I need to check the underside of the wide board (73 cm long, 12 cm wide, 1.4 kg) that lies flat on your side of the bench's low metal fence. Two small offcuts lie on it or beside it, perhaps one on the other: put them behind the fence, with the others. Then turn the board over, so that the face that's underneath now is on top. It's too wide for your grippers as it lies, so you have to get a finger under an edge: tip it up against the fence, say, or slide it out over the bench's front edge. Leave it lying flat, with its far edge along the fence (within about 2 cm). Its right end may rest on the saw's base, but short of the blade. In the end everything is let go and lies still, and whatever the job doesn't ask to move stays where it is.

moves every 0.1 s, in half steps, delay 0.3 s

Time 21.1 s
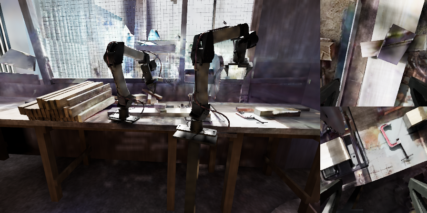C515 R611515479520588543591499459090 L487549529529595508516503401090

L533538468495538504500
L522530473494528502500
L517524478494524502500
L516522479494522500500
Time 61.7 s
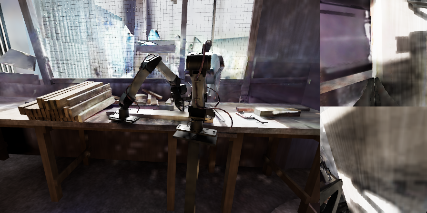C515 R562585492516575564483566427090 L541583514532582452484455412000

R518386558531500491500 L479514467482502513500
R516400554529500491500 L477512462480504514500
R515406552527500492500 L476512460480504514500
R515412550525500493500 L477514457479504517500
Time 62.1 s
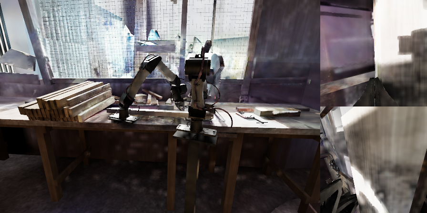C515 R563579494517573566483569429090 L542584516533583456484458410000

R514416548525500493500 L477514455477504517500
R514418548525500493500 L477514455477504517500
R513424546523500493500 L474512454476502516500
R511430545521500494500 L473512452476502516500
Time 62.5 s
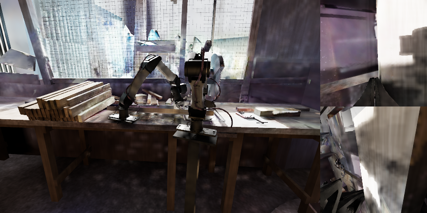C515 R564573495517573567483569429090 L542584517533584457484460410000

R512438549519500495500 L473512452474502516500
R510446550518500495500 L473512452474504516500
R511456545518500495500 L473512450474504516500
R509456541519500495500 L474512448472504517500
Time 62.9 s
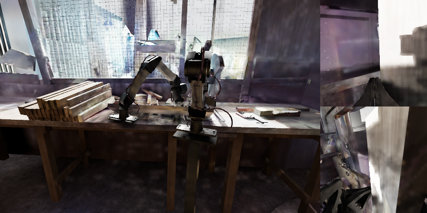C515 R564569498517572568483570430090 L543584518533584458484461409000

R508456538519500495500 L473512446472504517500
R508456538521500494500 L473512446472504517500
R508456538521500494500 L473512446472502517500
R507456536521500494500 L473512446472502517500
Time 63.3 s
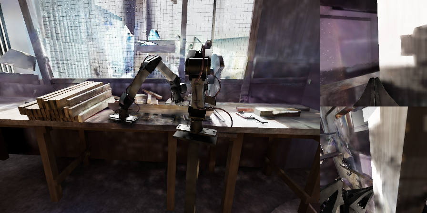C515 R565568499517573567483569429090 L543584518533585458484462409000

R507456536521500494500 L473512446472502517500
R507456536521500494500 L473512446472504517500
R507456536521500494500 L473512446472504517500
R507462536519500495494 L469512441470504518504
R505466536516500496494 L466512434467504519500
R503474535514500497488 L467512436467504519500
R503478535512500498488 L467512436467504519500
R502478533512500498488 L468512439468504518500
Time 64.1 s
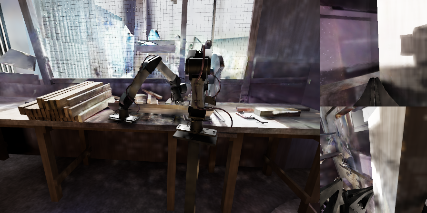C515 R565569499517573566483568429087 L543584519533585458484461409000

R502478533512500498488 L469512441468504518500
R503472535514500497488 L473512450472502517500
R503468535516500496488 L475514458476502516500
R505464535518500495488 L473498480478502515500
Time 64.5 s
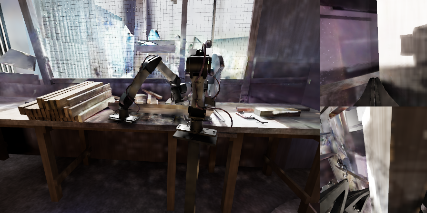C515 R564571499516576563482565427071 L543584519533585458484461409000

R505464535518500497488 L470482505482502513500
R505464535518500497488 L460464519487502511500
R503468531516500496488 L454458526495500508500
R500482517510500498488 L458464529501500508500
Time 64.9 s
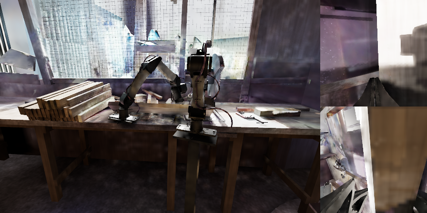C515 R564571499516576563482565426054 L542583520533585458484461409000

R500496504502500499488 L463460531508500505500
R500502500500500500488 L470460533514502503500
R499504496497498499488 L472464534518502502500
R499502498500500500488 L476472537518500502500
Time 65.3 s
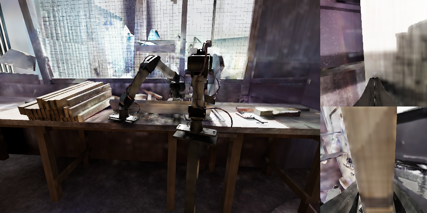C515 R565567504518570569483571432037 L538578521529584454485457411000

R499500498500500500488 L477480536518500502500
R499498498501502502494 L477486536516498503500
R499498498501502502494 L479488534516498503500
R499498498501502502494 L478488532514498503500
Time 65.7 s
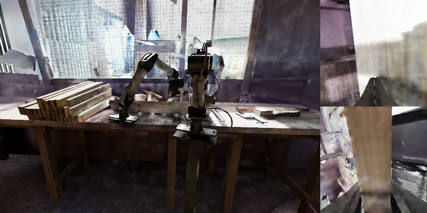C515 R565568504518571568484570431032 L535573522529586457483460410000

R499498498501502502504 L475490531514498503500
L479494529512498504500
L482500526510498503500
L484502525508498503500
